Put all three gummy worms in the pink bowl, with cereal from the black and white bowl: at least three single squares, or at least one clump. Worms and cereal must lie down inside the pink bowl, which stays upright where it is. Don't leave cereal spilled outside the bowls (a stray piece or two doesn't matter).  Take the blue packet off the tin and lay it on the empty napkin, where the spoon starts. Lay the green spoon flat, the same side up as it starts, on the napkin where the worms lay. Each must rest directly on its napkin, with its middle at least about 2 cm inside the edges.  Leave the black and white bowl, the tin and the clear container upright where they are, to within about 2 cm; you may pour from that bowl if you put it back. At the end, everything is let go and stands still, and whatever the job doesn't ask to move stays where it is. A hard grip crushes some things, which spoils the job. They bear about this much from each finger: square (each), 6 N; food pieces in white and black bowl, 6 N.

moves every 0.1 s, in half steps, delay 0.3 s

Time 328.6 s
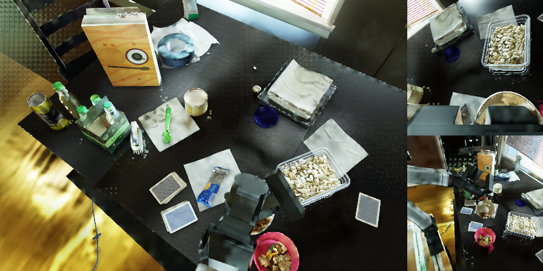C560 R526654302545565562551538423003

R491468535485490474496
R482468551487484473496
R475476559486476471496
R474480563486472471496
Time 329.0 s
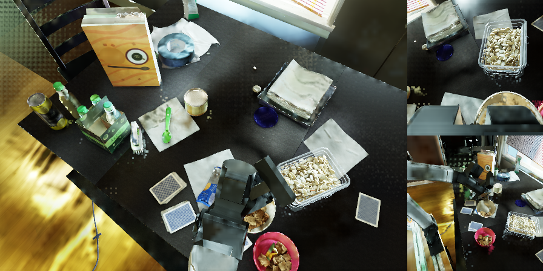C560 R525654304549567556554527420003

R477480568487468467496
R479478573490466463496
R477476579493462462496
R477476581495460463496
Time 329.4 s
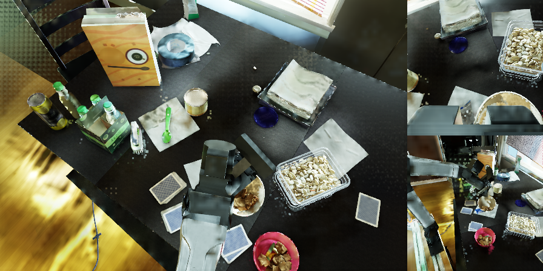C560 R518656314545568558566519427003

R476478583495458463496
R473480586495456463496
R469484587494452465496
R464488587496452465496
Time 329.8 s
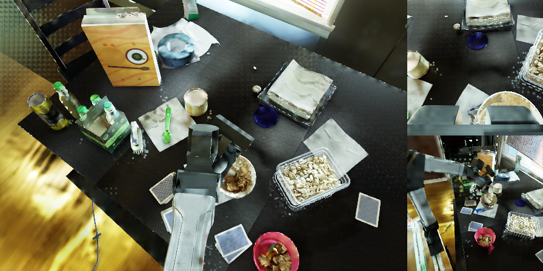C560 R511659324539568562580508441003

R463492585496452467496
R463494585496454467496
R461496584497456470496
R464498583499458470496
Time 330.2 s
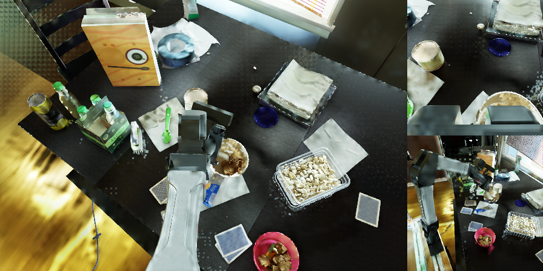C560 R506663336532567567591497459003

R465504579500464473496
R465508577500468475496
R468516574503478478496
R470520568503484482496
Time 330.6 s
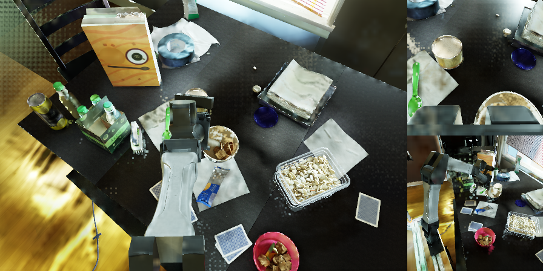C560 R499668347524568570597488478003

R483506549507490485496
R491506537507494485496
R497502530509496486496
R501498532509496486496
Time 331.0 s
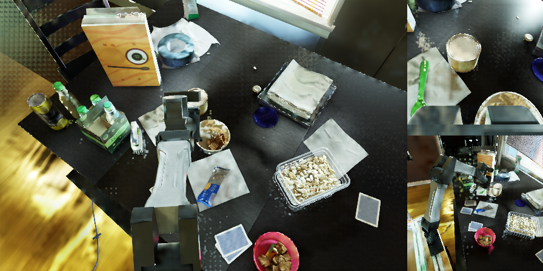C560 R494677356519569570598484488003

R500504525507496485496
R502504520507496485496
R501502517507496485496
R502502513505496485496
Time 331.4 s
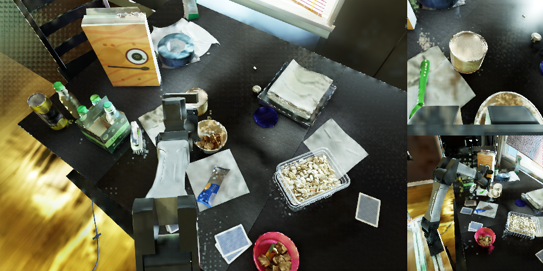C560 R492681359519568571598484489003

R502510507502496486496
R504518501498496485496
R505522497498496485496
R503522497498496485496
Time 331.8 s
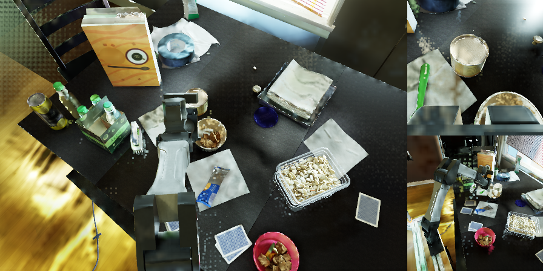C560 R492682361519566573598485489003

R505514497498496485496
R504508499498498485496
R505508497497498484496
R503508497496498486496
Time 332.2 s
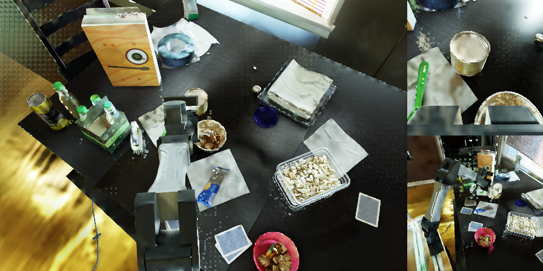C560 R492685361519565573598485489004

R503508497496498486496
R504508495496498486496
R506508495496498486496
R508506496497500491496
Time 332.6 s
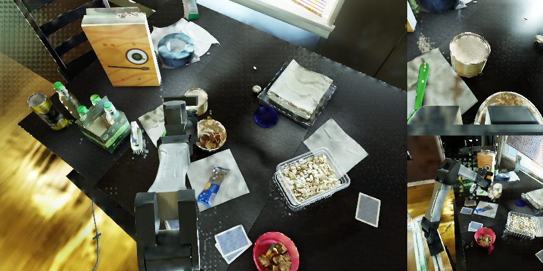C560 R492685361519565574598485489004

R509504497498502493496
R509502499
R507500498
R504498499
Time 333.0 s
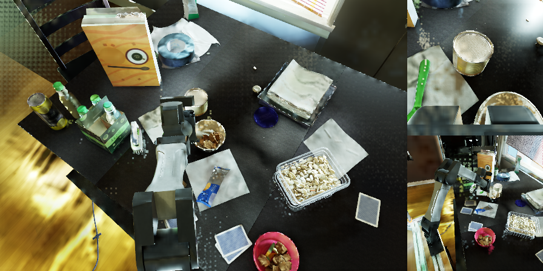C560 R492685361520565573598480491004

hold
hold
hold
R501498498500500500522
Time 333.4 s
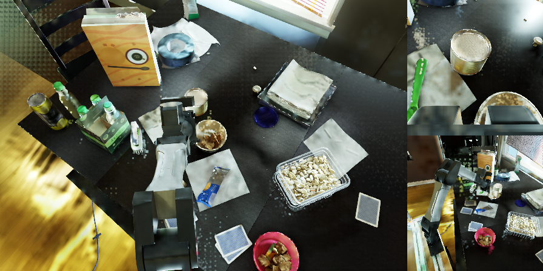C560 R492686361522565573597478490004

R500498500500500500522
R500488500502500501519
R497480501
R497470503505498504500
R496458505508498502500
R496446507510498503500
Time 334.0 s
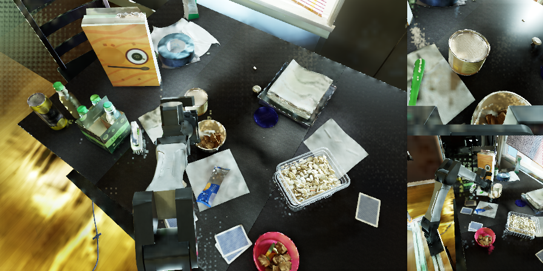C560 R493686361523564573597477490026

R493432508513498504500
R494418505513498504500
R495406503513498504500
R494398486511498504500
R494400467508498502500
R495410448
R498426434
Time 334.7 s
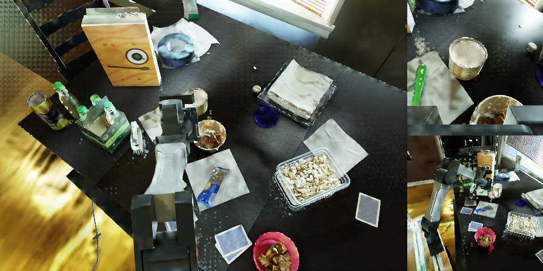C560 R493680362523562575597478489026

R496454438493498502500
R494474446491498503500
R492490458491498503500
R493500462491498503500
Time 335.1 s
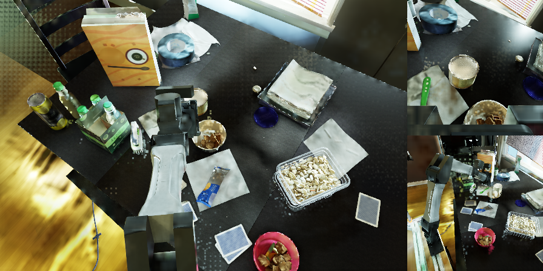C560 R493666359523556579597479487026

R491500468491498503500
R492494472493498502500
R491490474495498503500
R491490476495498503500
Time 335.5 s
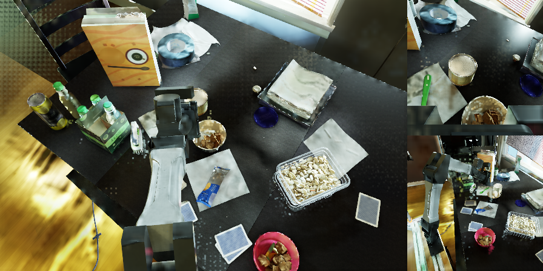C560 R494665356523557579597479487026

R492490479
R492494487
R494502492
R495508496
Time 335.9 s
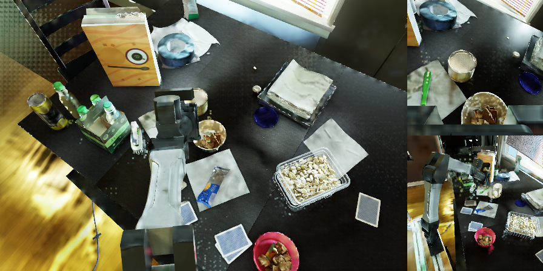C560 R494664354523559578597478488026

R496508499
R496506501
R495504503
R495502503
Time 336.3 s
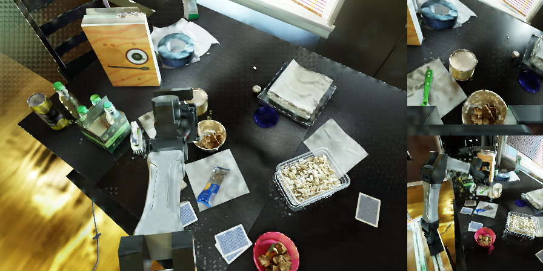C560 R493663352523560577597478488026

R497502503
R499502504
hold
hold
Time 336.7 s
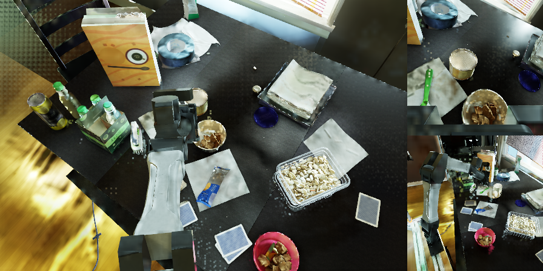C560 R493663352523560577597478488026

hold
hold
hold
hold
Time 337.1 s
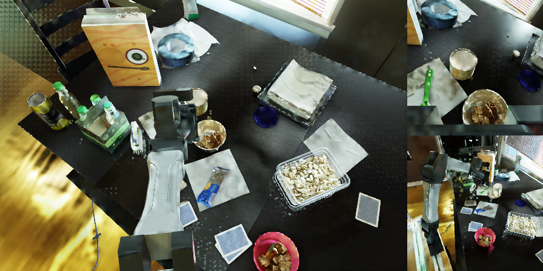C560 R493663352523560577597479488026

hold
hold
hold
hold
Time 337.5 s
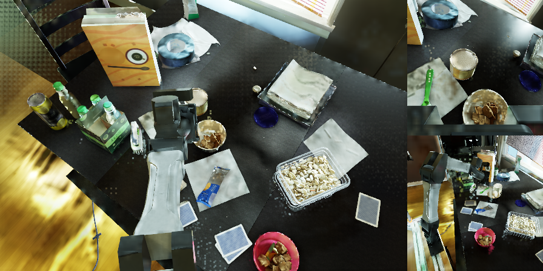C560 R493663352522560577597479488026

hold
hold
hold
hold
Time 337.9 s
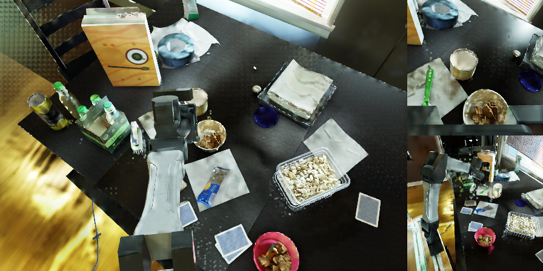C560 R493663352522560577597479488026

done
